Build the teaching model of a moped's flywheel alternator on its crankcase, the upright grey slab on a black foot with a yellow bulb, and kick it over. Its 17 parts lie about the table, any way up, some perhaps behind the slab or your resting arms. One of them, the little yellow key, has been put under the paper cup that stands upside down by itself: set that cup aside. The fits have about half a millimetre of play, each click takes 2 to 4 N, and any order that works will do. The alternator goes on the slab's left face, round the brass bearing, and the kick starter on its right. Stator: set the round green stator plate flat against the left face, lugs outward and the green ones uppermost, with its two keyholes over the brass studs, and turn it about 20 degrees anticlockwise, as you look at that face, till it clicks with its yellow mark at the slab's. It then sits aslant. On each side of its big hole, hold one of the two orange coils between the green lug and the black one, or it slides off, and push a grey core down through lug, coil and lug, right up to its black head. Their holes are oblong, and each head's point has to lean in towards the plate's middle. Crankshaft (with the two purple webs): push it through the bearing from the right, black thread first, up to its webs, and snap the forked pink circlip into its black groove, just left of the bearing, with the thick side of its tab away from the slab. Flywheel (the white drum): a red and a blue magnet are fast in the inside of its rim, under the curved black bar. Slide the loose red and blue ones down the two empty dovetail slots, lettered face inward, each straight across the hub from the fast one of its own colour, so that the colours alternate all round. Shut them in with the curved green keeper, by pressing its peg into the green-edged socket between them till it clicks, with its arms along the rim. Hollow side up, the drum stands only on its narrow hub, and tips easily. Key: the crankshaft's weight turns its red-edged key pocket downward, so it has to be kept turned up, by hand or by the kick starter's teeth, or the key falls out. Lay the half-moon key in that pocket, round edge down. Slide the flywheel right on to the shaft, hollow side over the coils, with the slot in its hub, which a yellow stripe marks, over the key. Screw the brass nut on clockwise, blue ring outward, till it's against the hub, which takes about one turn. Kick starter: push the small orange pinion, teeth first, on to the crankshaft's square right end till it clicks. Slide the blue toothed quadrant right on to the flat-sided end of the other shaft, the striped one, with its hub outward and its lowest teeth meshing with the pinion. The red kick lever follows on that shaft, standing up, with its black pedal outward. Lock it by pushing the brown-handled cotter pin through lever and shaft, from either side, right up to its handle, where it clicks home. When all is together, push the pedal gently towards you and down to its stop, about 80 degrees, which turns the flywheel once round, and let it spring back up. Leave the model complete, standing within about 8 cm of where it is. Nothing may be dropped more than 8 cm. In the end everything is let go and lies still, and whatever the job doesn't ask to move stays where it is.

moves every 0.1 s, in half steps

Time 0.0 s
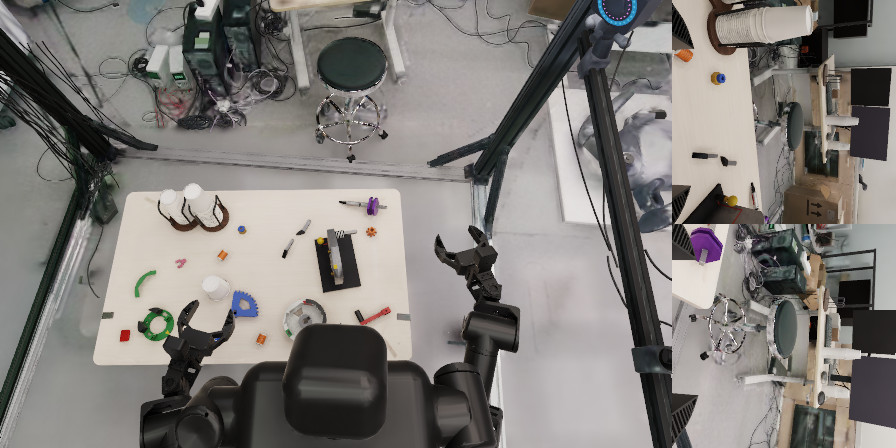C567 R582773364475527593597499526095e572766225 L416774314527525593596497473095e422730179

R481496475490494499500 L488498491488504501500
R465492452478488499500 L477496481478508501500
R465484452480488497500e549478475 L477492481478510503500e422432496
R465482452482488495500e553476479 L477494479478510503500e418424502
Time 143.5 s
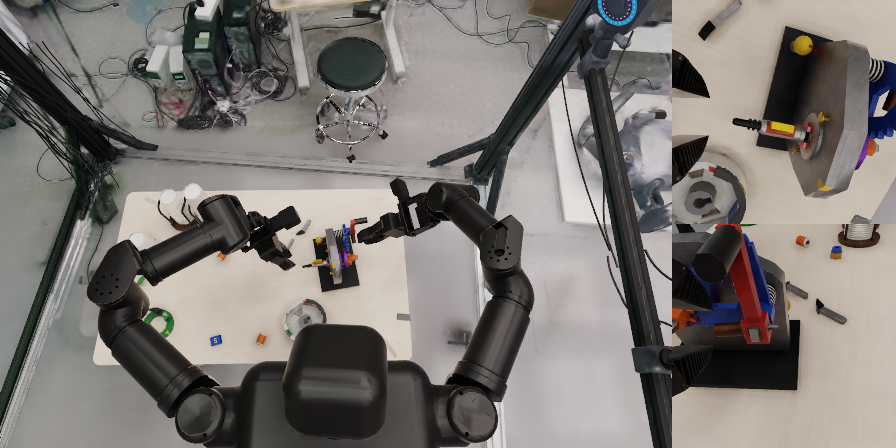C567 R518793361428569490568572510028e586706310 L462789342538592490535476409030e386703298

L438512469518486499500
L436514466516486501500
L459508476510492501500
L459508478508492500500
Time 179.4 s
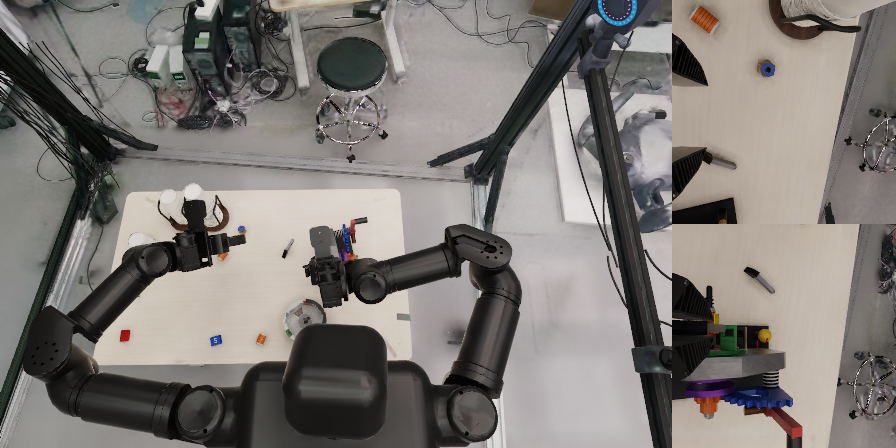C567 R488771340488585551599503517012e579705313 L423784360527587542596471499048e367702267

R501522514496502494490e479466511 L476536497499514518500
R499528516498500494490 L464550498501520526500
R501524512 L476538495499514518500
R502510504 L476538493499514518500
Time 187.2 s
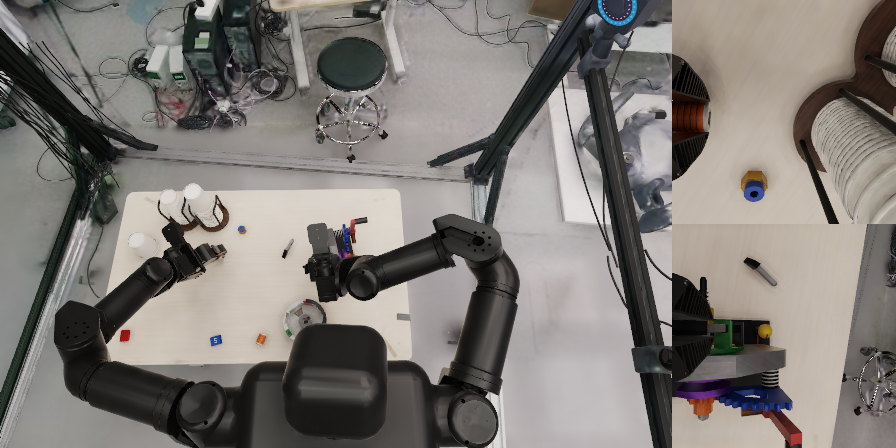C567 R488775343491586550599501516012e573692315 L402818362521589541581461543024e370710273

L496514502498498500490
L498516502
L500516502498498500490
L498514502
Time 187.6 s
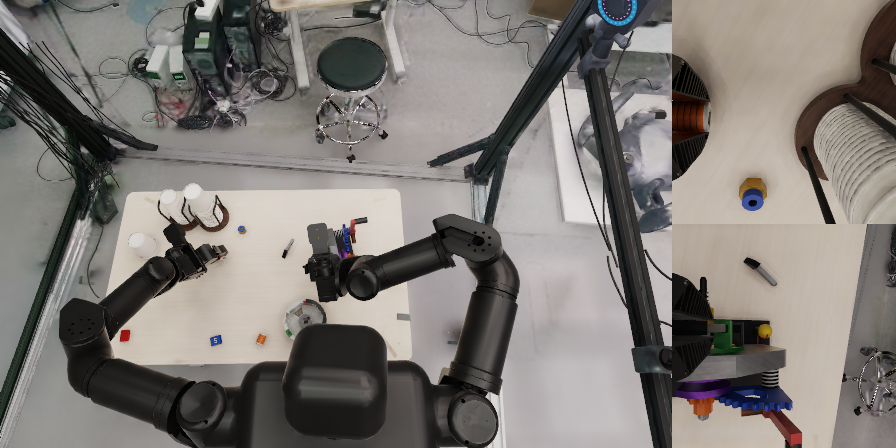C567 R488775343491586550599501516012e573692315 L402821362521589540581461544024e371711274

L498508502
L496502502
hold
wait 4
L500502500500498502490
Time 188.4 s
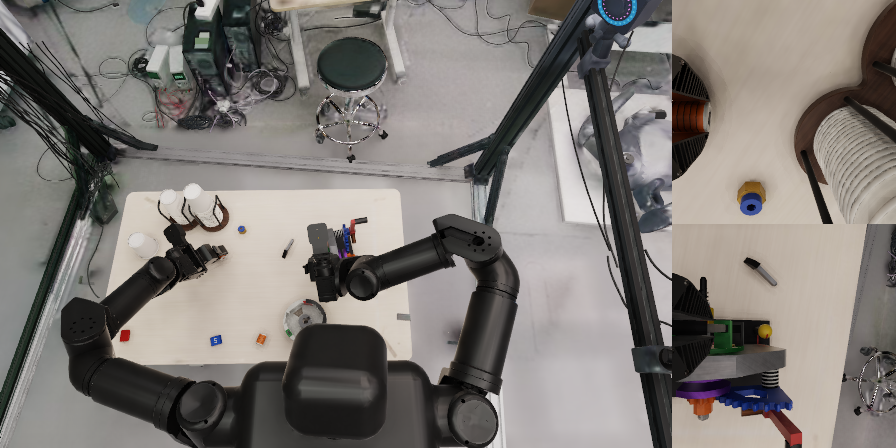C567 R488775343491586550599501516012e573692315 L401822362520589540581462545024e372712275

L500506500
L502506498502498502490
L502508496
L500508494
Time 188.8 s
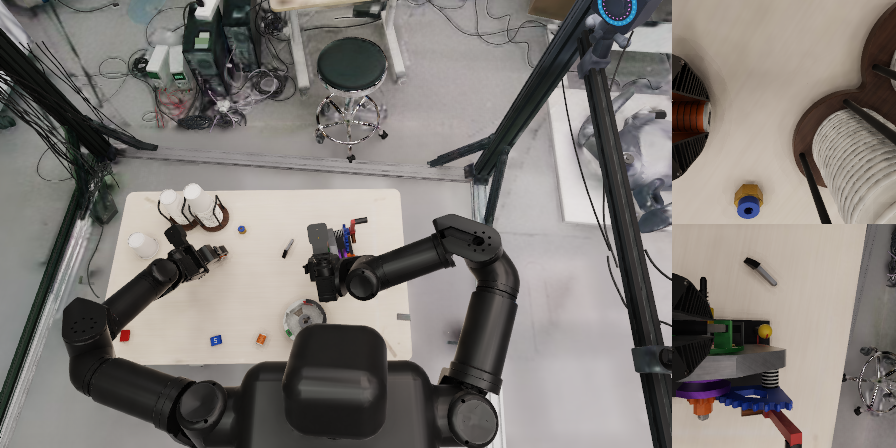C567 R488775343491586550599501516012e573692315 L401823362519589541581462546024e372712274

L498508496502498502490
hold
L502502496
hold
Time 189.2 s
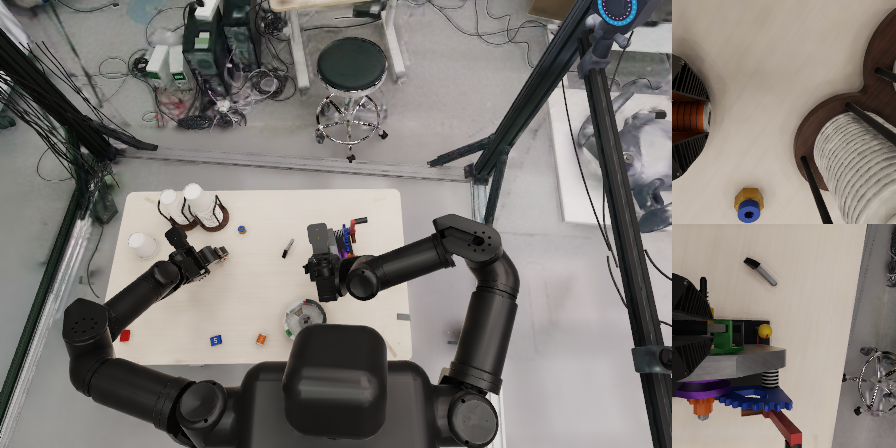C567 R488775343491586550599501516012e573692315 L401823362518589542580462546024e372712274

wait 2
L500500500500500500516
L500500500500500500516
L500500500500500500514
L500500500500500500507
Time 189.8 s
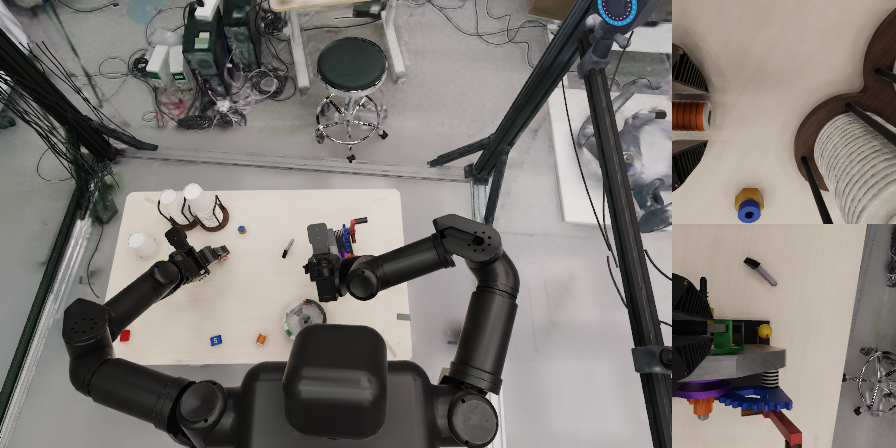C567 R488775343491586550599501516012e573692315 L401823362518589542580462546038e372712274

hold
hold
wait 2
L498488494
L495476490
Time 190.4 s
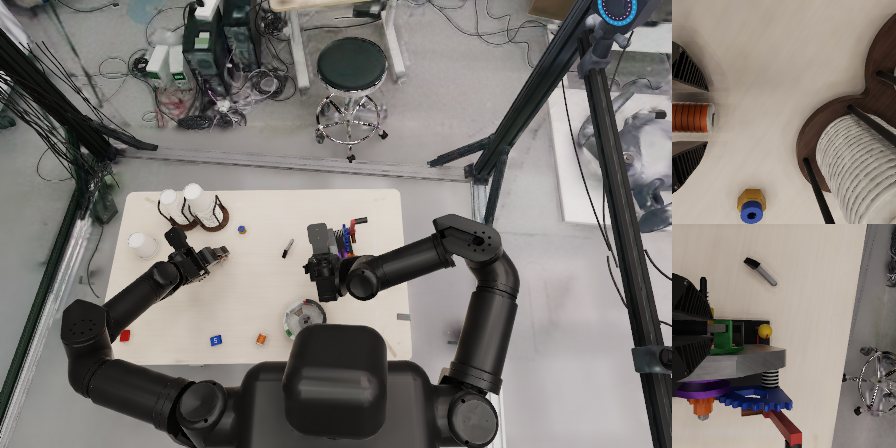C567 R488775343491586550599501516012e573692315 L401822360517589542580463546039e371711272

L493454488502500502500
L495440486504500504500
L503422490507498512508
L506412496511498521508
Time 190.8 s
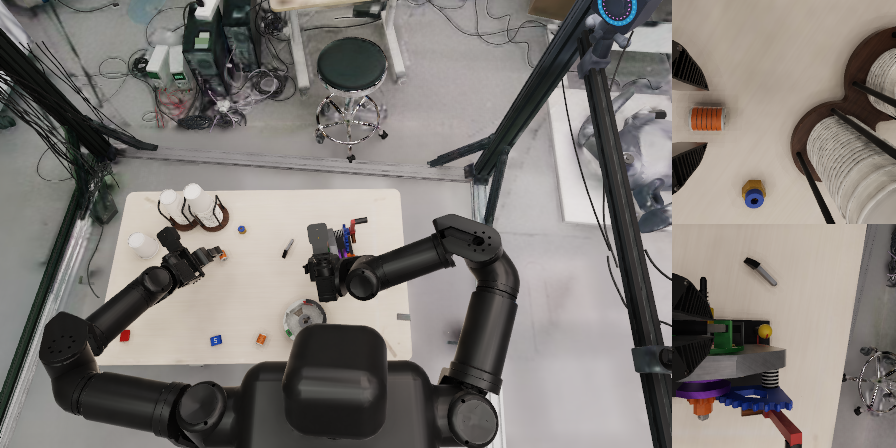C567 R488775343491586550599501516012e573692315 L398810357509589544583468547043e367707265

L520418501515498525506
L520432499514496529500
L526464493514498529500
L524488493514498529500
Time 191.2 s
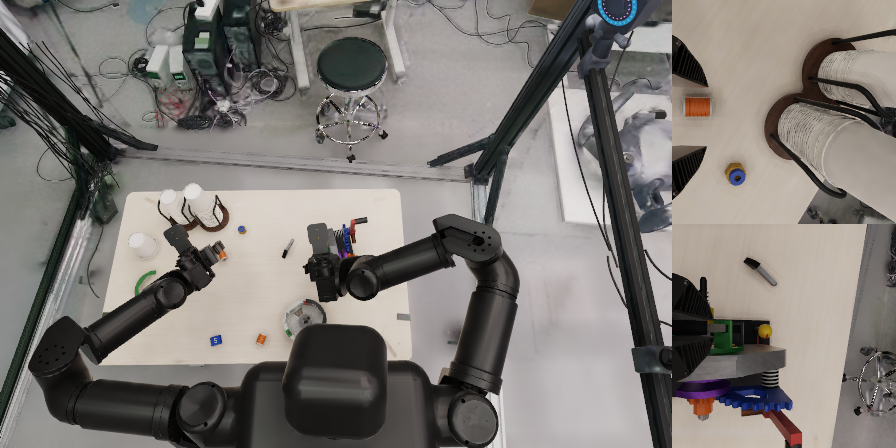C567 R488775343491586550599501516012e573692315 L400799358488583554587482547046e366706262

L525528485510496529500
L525548487511498527500
L519542485505500516500
L507538488501498510500
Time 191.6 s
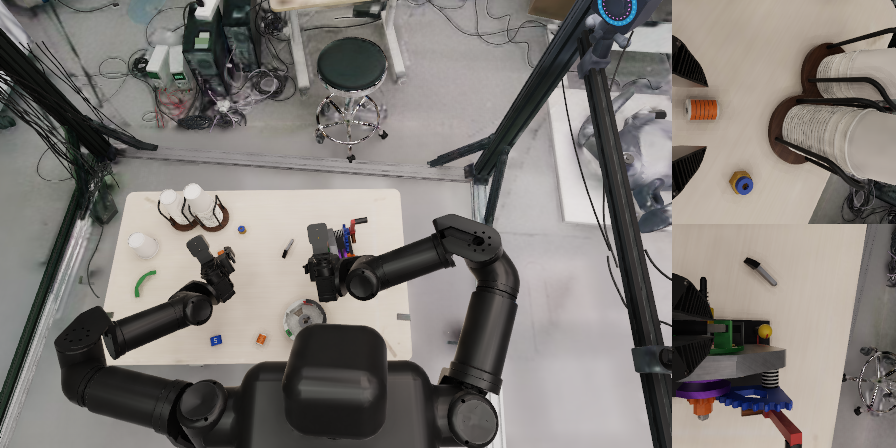C567 R488775343491586550599501516012e573692315 L404805356474576559588493547046e370712269

L498532500503498510500
L504534496501500510500
L500528496502498508500
L502522498
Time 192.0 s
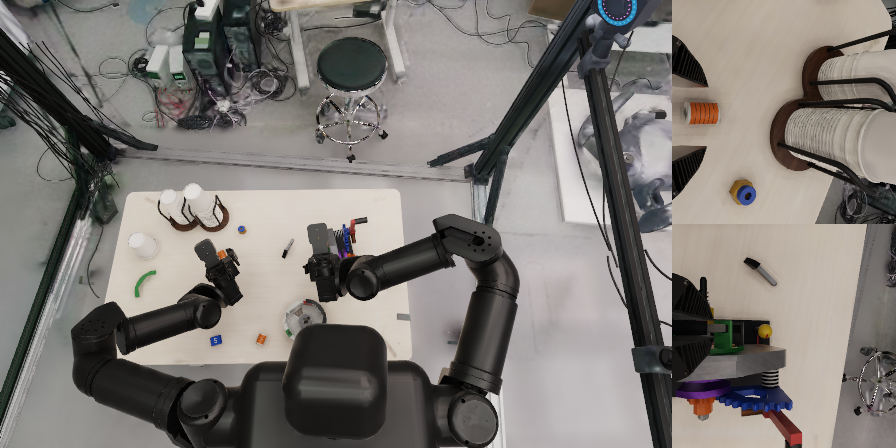C567 R488775343491586550599501516012e573692315 L404810356469574560587497548046e372716273

L500520498502500504500
L500516498502500506500
L500518496502498506500
L502516498
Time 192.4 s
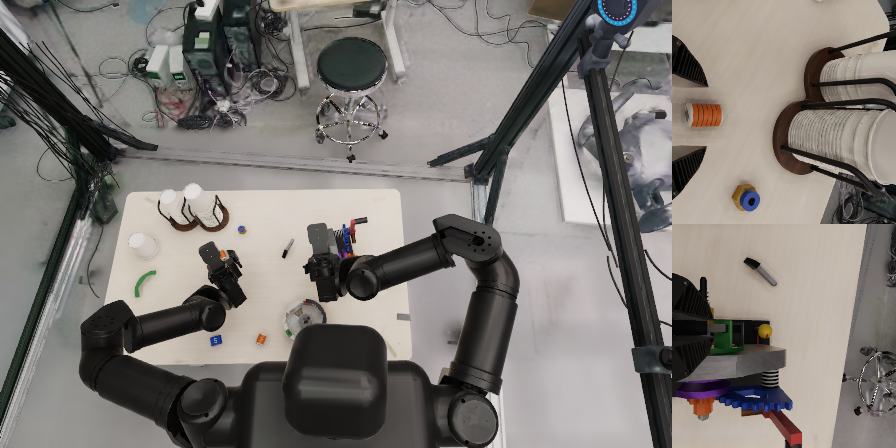C567 R488775343491586550599501516012e573692315 L404813356466571561587499549046e374719275

L502514498500500502500
L500506500
hold
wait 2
L498506504
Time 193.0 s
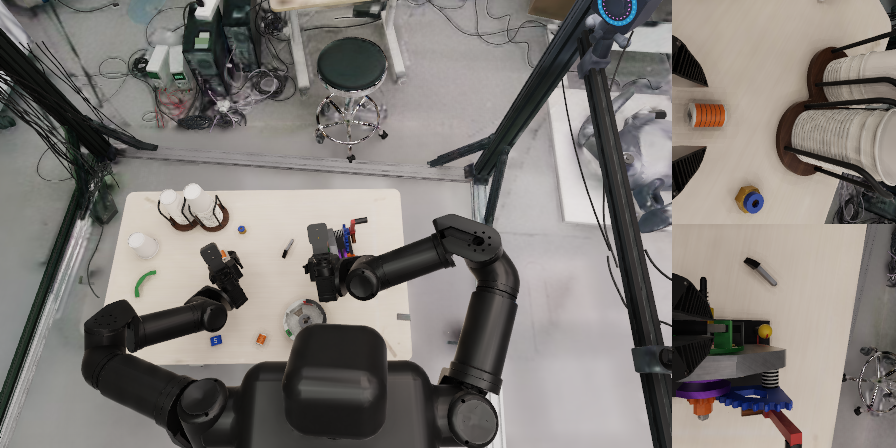C567 R488775343491586550599501516012e573692315 L404814356466571561587500549046e375720275

L496510508
L496512508
L494510508502500502500
L496510508
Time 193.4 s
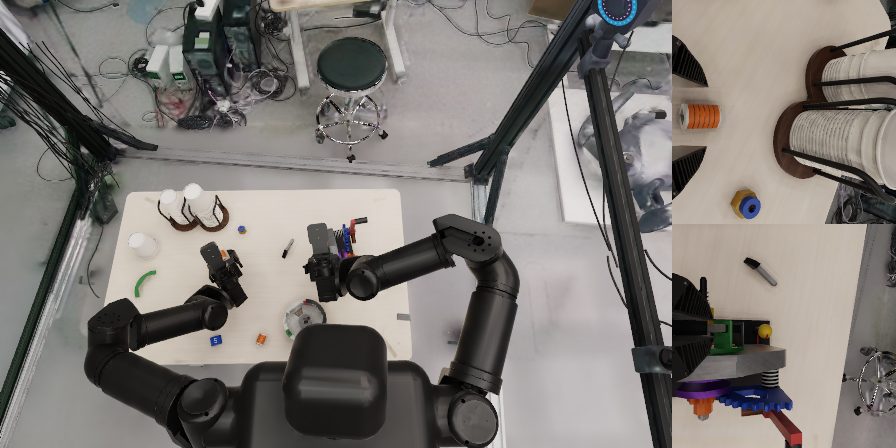C567 R488775343491586550599501516012e573692315 L403816358465570562587500549046e375721276

L496512508
L496512508
L496510508
L495510510
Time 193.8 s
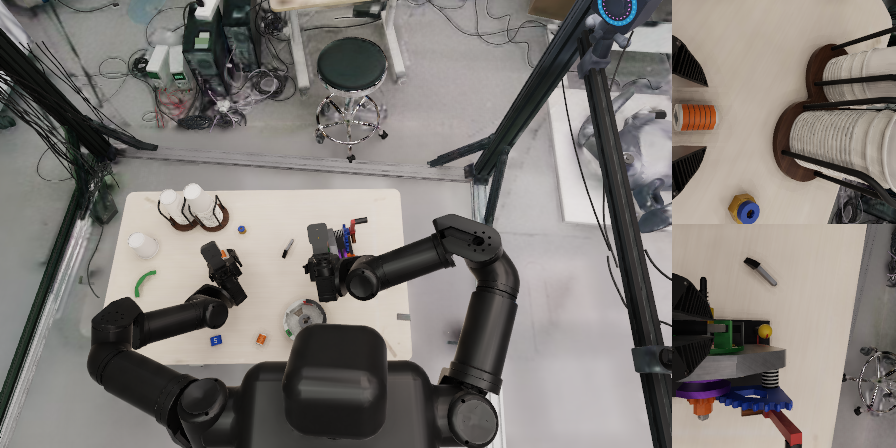C567 R488775343491586550599501516012e573692315 L402818359465570562587500549046e376722277

L495510510
L495510510
L498508506
L498508508
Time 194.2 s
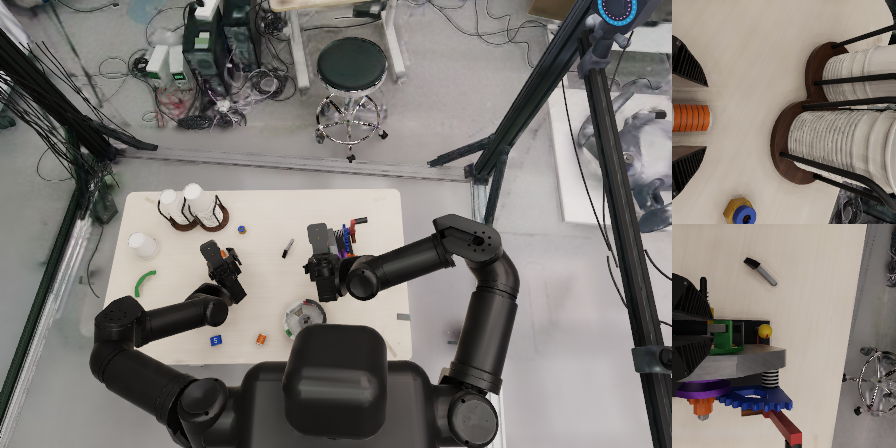C567 R488775343491586550599501516012e573692315 L401820361465570562587500549046e377723278

L498510508
L498508508
L498508506
L498504504500500500460
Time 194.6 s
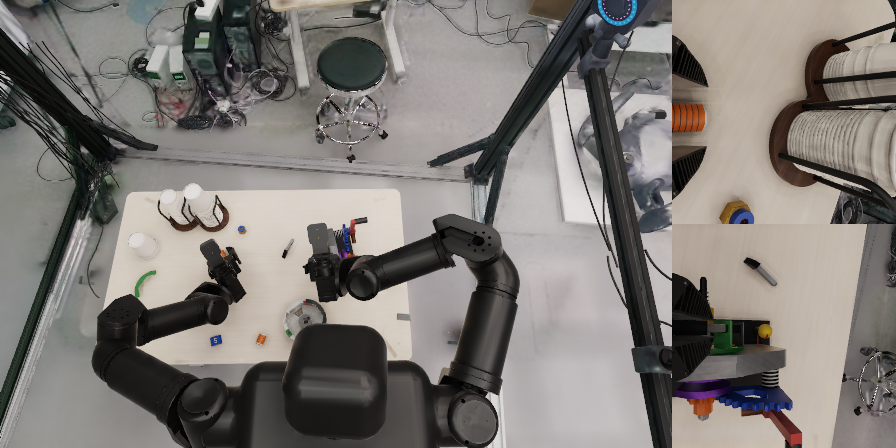C567 R488775343491586550599501516012e573692315 L400822362465570562587500549042e378723279

L500502502500500500460
L502500500500500500462
L502500500500500500479
L502500500500500500478
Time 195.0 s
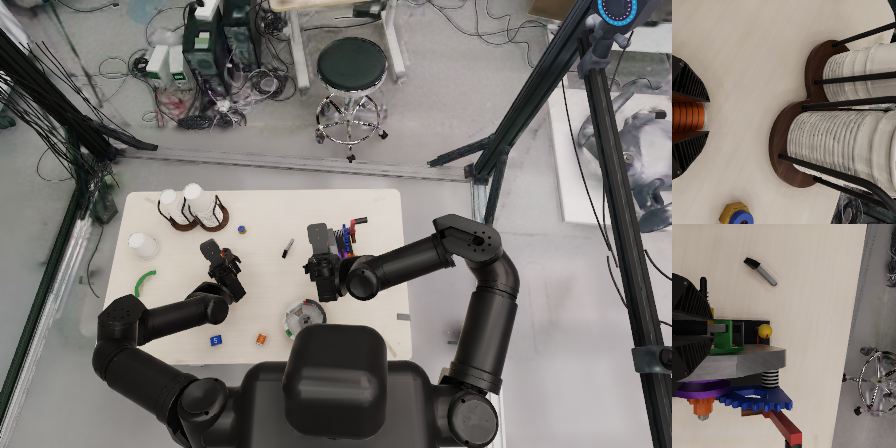C567 R488775343491586550599501516012e573692315 L400822362465570562587500549023e378723279

L502500500500500500478
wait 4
L504486500498500496490
L506472500494498492490
L516462501489498481490
L530460502485498475490
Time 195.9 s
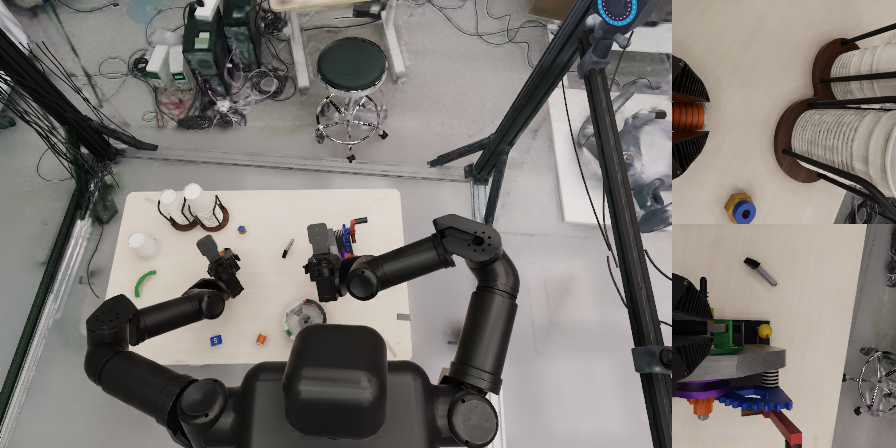C567 R488775343491586550599501516012e573692315 L403818360471578556586496550023e375719277

L548458501483498473490
L564458501484498471490
L546468505491500481490
L544470502493498484490
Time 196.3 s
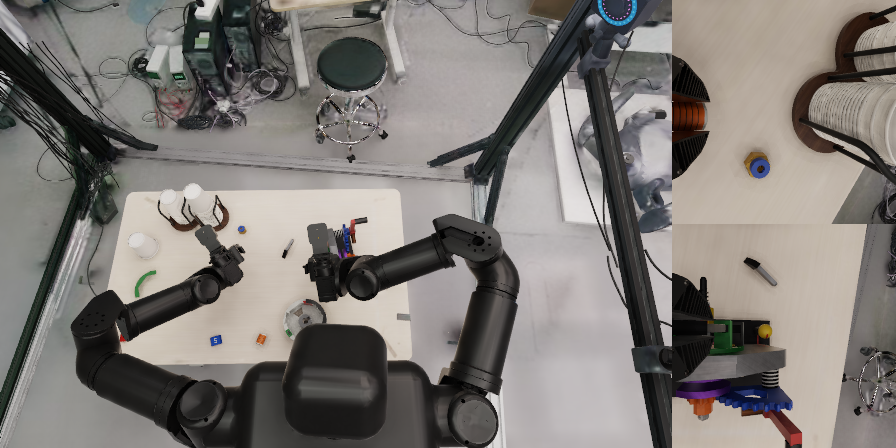C567 R488775343491586550599501516012e573692315 L413812360484587547584487553023e374714277

L556474493487498481490
L564468498489500479490
L566468500489500481490
L568472496489498481490
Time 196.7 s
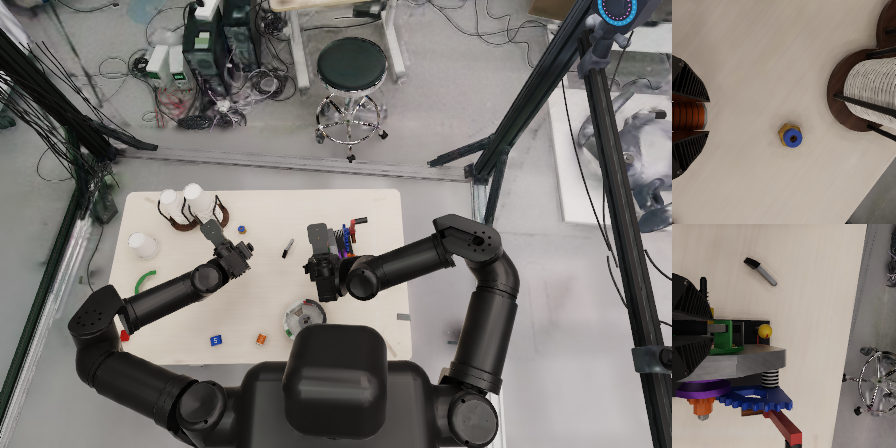C567 R488775343491586550599501516012e573692315 L425807358495592538581481556023e374713279

L574468496489498481490
L542480498495500490490
L544480500495500488490
L558480493489498483490
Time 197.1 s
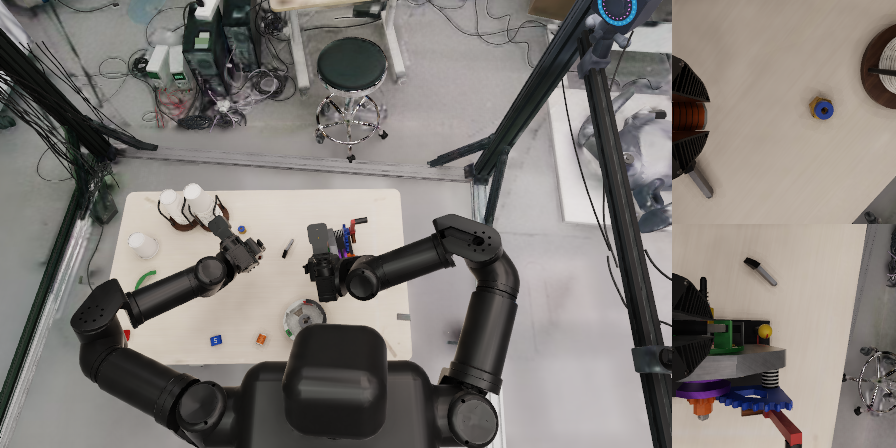C567 R488775343491586550599501516012e573692315 L436803356505595531578477558023e376713282

L572472496489500481490
L544480500495500490490
L544482498495500490490
L558482493489498483490
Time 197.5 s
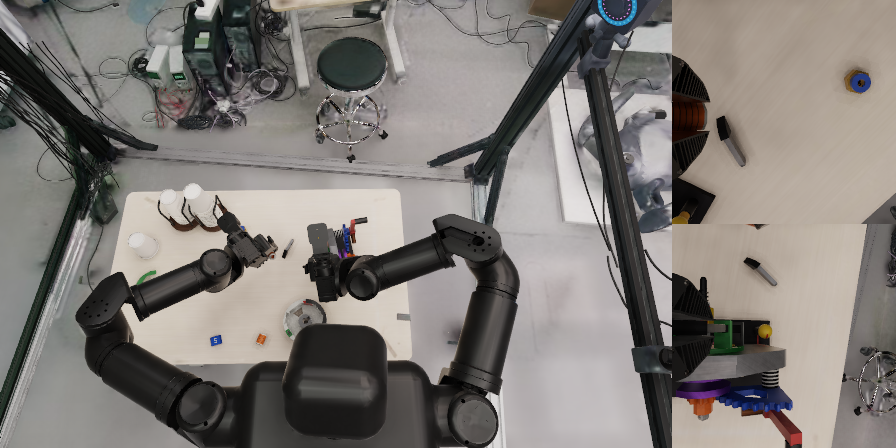C567 R488775343491586550599501516012e573692315 L448800355514596524575474560022e378713286

L572476494487498479490
L570476498487498477490
L572478496487498477490
L558484497489498481490
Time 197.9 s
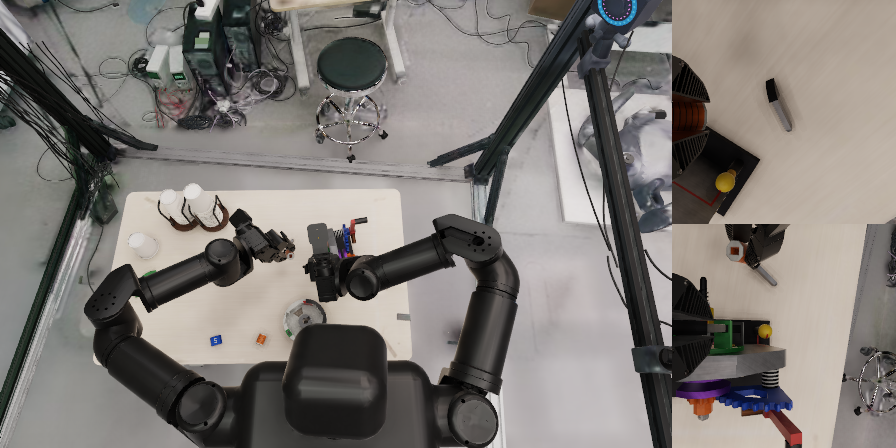C567 R488775343491586550599501516012e573692315 L462796353529595515570468564022e381714290

L550490497487498479490
L544494496485498477490
L536494500487498481490e512530501
L530498500489498483490e512538497
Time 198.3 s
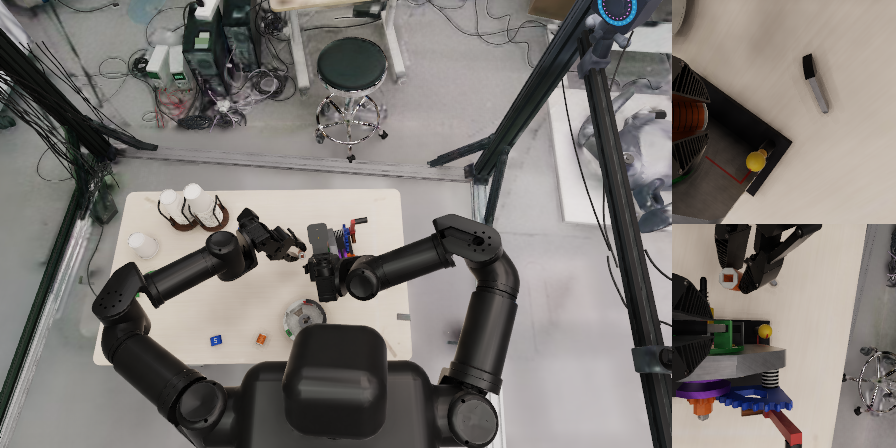C567 R488775343491586550599501516012e573692315 L471794352542591507565465568022e384717291

L526502499489496483490
L520504499489498485490
L512502503494498492490
L508502504e508530492
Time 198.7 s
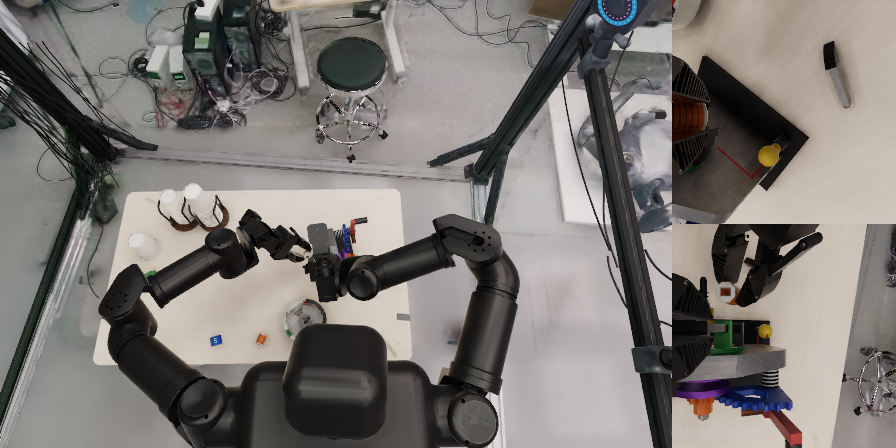C567 R488775343491586550599501516012e573692315 L475795352548587502561464571022e386721291

L512500503498500496490e511538491
L518500501496500494490
L514502503
L512500503
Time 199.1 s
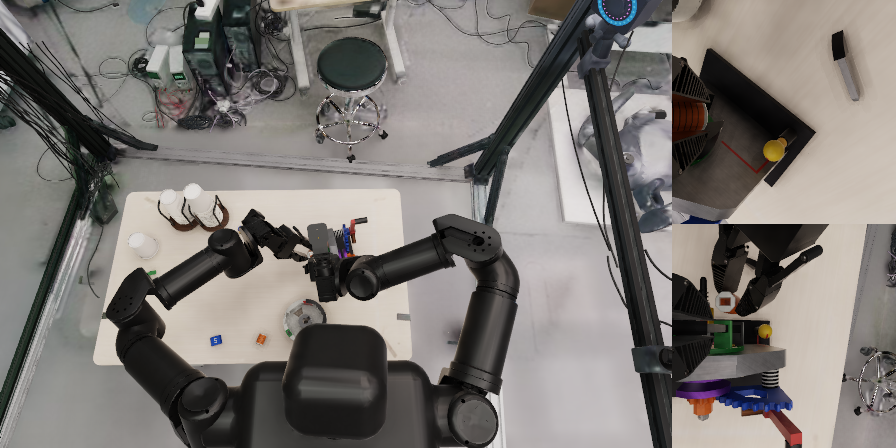C567 R488775343491586550599501516012e573692315 L478795352551586501560464571022e388726291

L506500502e506522492
Le505520490
hold
hold
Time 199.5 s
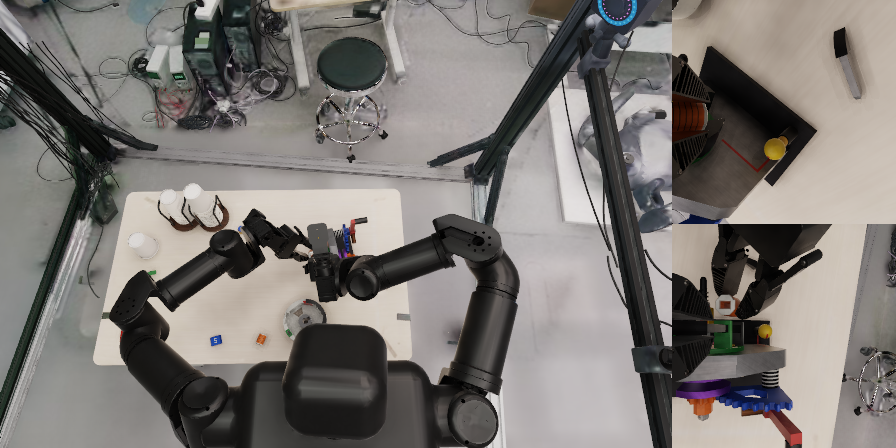C567 R488775343491586550599501516012e573692315 L478795352551586501560464571023e389728290

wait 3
L502500500
L506500502
L508500502
L506500502e511530491
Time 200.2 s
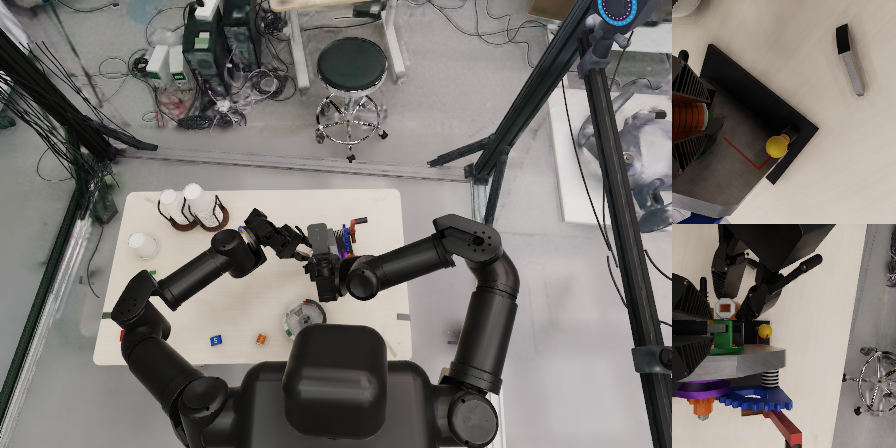C567 R488775343491586550599501516012e573692315 L479795353550586501561464571023e389729290

L504500502e513534487
L510502499
L506502500
L506500502
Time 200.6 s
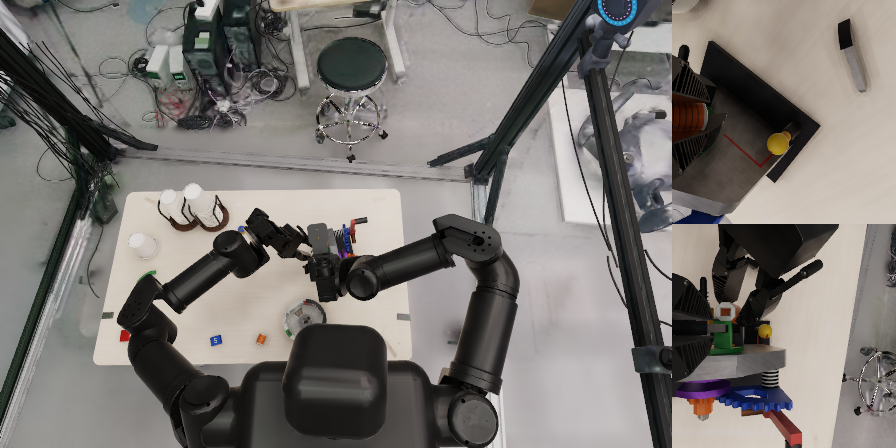C567 R488775343491586550599501516012e573692315 L480795353551586501560464571023e391734289

L504500502e511524491
L506500502e513530487
L508502498
L508500500
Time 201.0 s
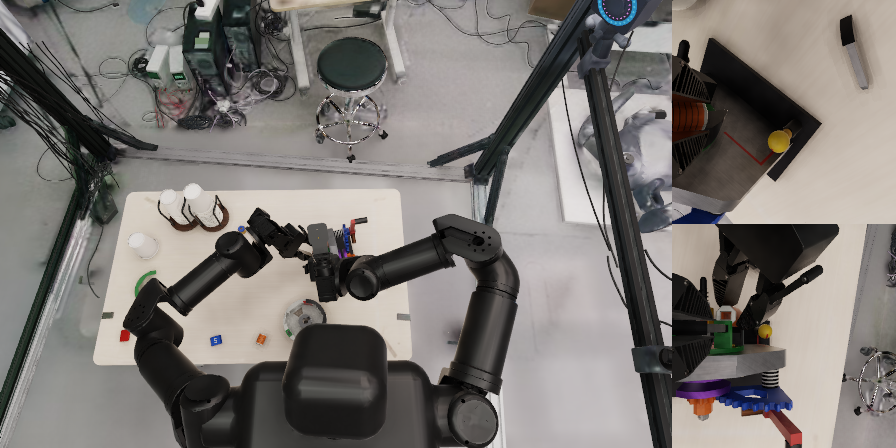C567 R488775343491586550599501516012e573692315 L481795353551586501560464571023e394737288

L510500503
L514500503e514518497
L508500502e512520493
L510500501
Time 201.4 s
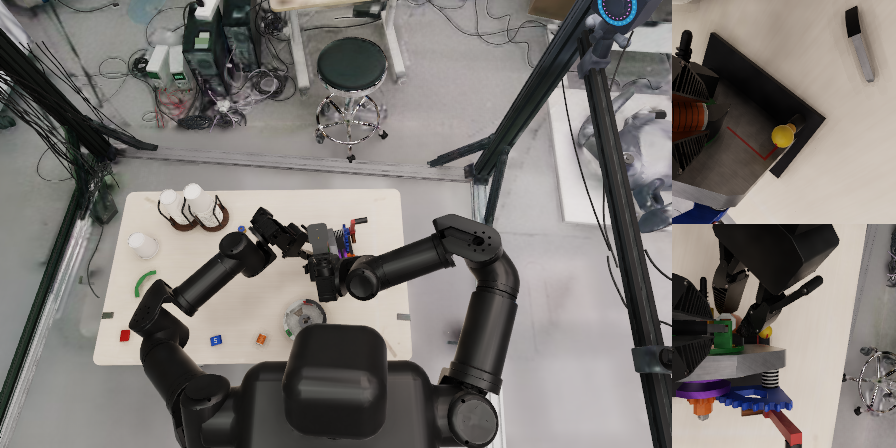C567 R488775343491586550599501516012e573692315 L484795353550586501560464571023e396740288

L508500500
L508500500
L506500500
L504500500
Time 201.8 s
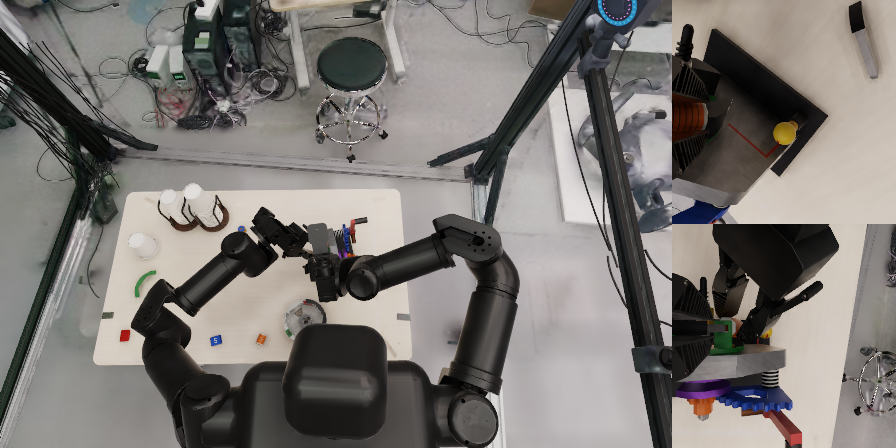C567 R488775343491586550599501516012e573692315 L485795353551586501560464571023e397740288

Le504508496
Le502508494
hold
hold
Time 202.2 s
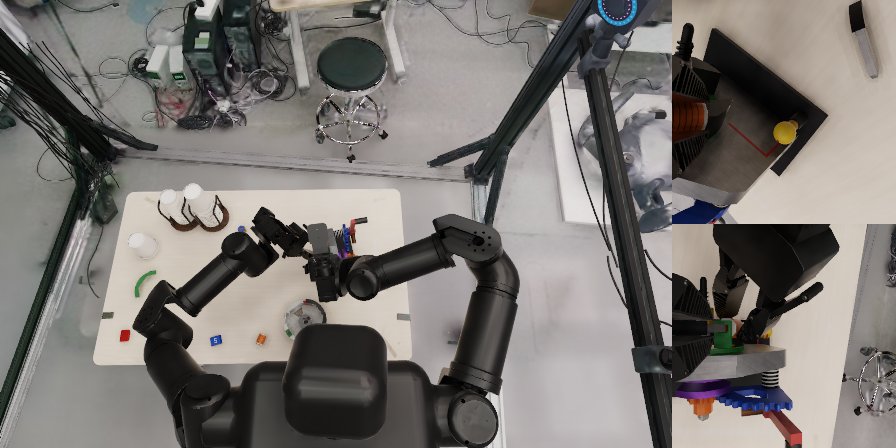C567 R488775343491586550599501516012e573692315 L485795354551586501560464571023e397741288

hold
L500502500500500500509
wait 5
R498504502
R498510504498500498490
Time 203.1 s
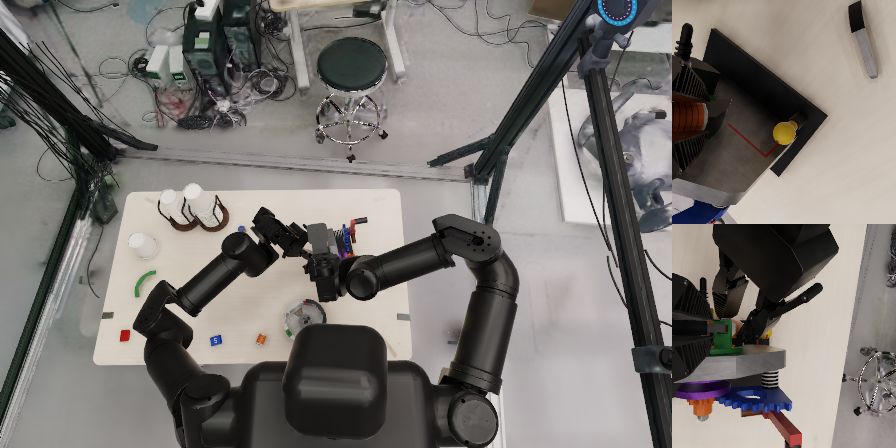C567 R487775343491586550599500516012e572692316 L485795354551586501560464571023e397741288

R500510504
R500508502
R500506502
R500508502
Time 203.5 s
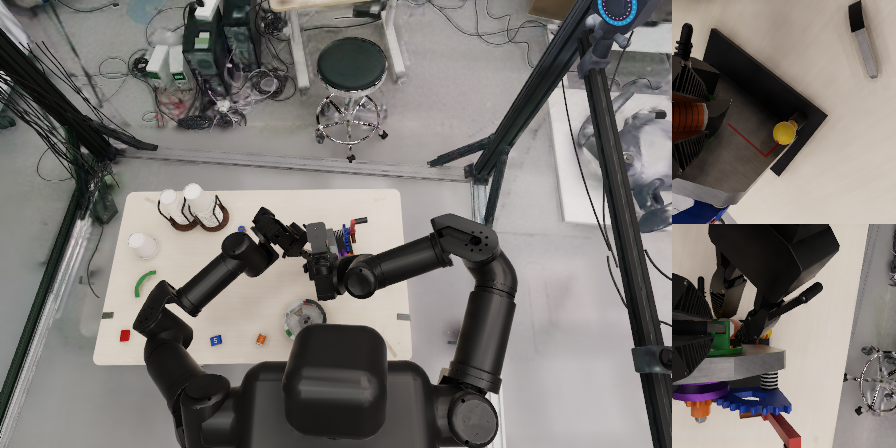C567 R487777344492587549599500516012e571693316 L485795354551586501560464571023e397741288

R502508502
R500508502
R500506502e494494502
R500506502e494494502
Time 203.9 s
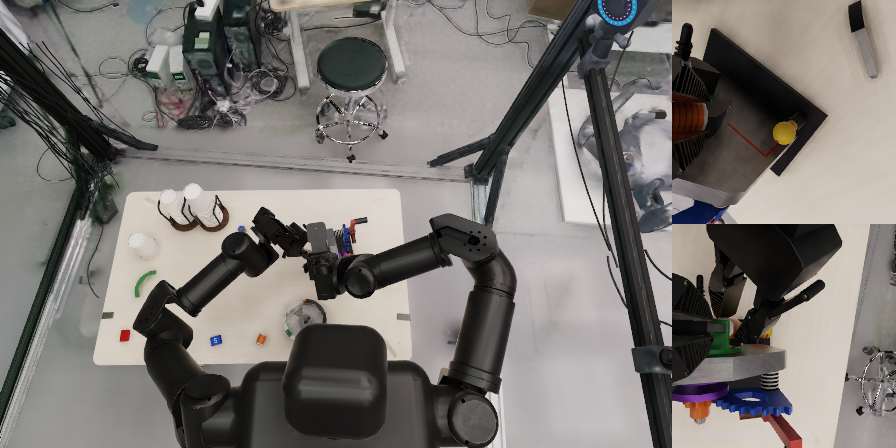C567 R487778344492587549599500516012e571693316 L485795354551586501560464571023e397741288

R500504502
R500504502
R500506502
R500506504
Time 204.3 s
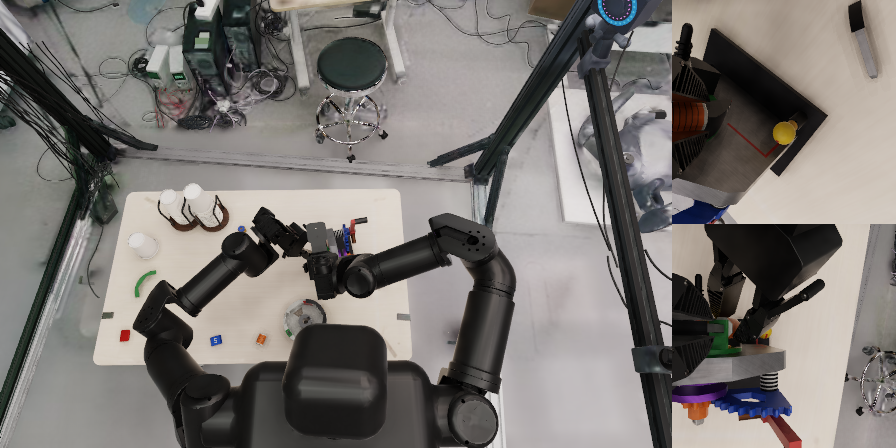C567 R487778344492587549599500516012e571692316 L485795354551586501560464571023e397741288

R500506504
R500506502
R500506502
R500508504
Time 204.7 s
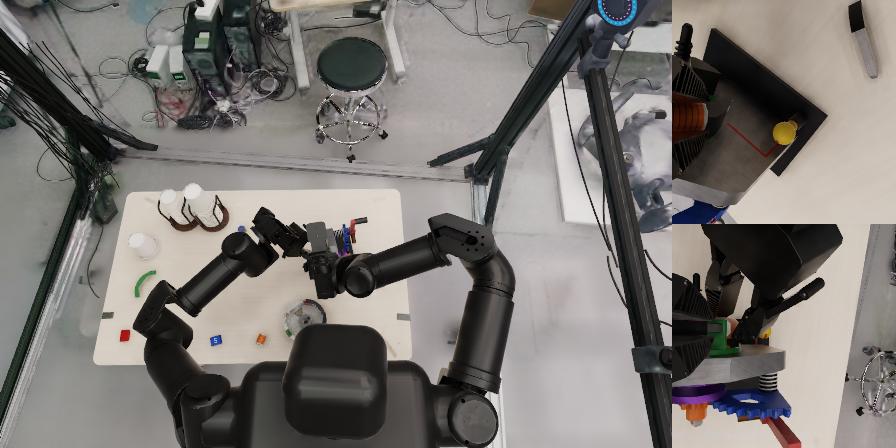C567 R487779345492587549599500516012e570693316 L485795354551586501560464571023e397741288

R500510506
R500512506
R500512506
R500512506
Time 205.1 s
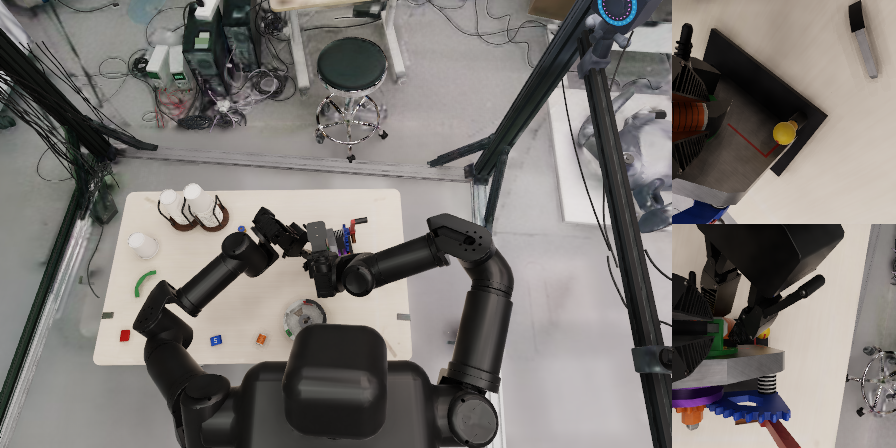C567 R487781346492587549599500516012e570694316 L485795354551586501560464571023e397741288

R500512506
R500512506
R500514506
R500514506e500520500
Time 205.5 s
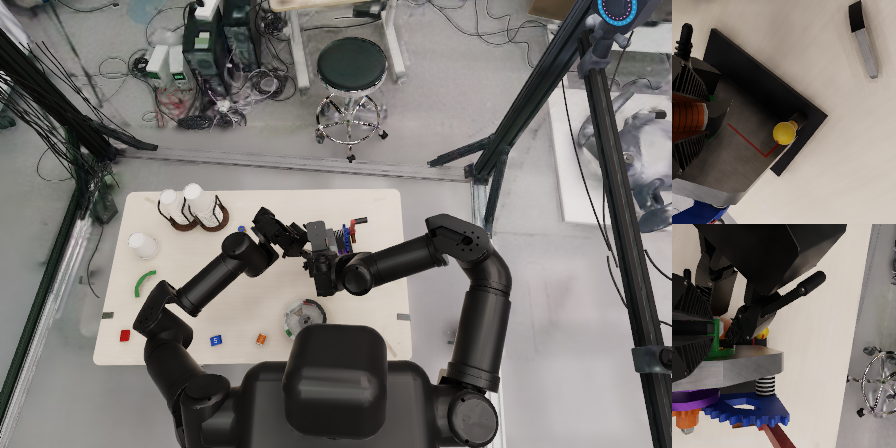C567 R487783347492587549599500516012e569695316 L485795354551586501560464571023e397741288

R500510506e502520500
R500508504
R500506502
R500506502
